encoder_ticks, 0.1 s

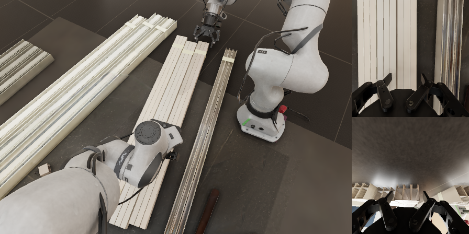R joints 103 -60 -138 -90 -10 98 41, 437 -714 22, -20 71 -67, -96 -27 0, 88. L joints -33 20 -28 -136 23 160 -8, 232 -39 62, 4 -13 -99, -96 -29 0, 88. Camera 39 135 886, 27 -38 -88, -82 -57 0
3217,1366,482,1024,1938,3159,2511,88,1672,2276,1725,503,2310,3868,1954,88

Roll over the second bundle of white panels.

3232,1347,476,1054,1930,3143,2503,84,1670,2278,1726,507,2311,3864,1952,88
